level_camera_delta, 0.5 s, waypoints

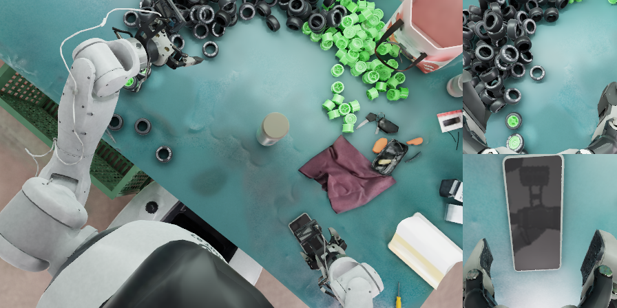R 248 1164 -196, -17 95 26, 83 0 56, 102. L -108 950 335, 66 59 47, 58 0 -82, 120. Camera 1212, 0 100 5, 100 0 0

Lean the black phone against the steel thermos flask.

R498547493500500500499
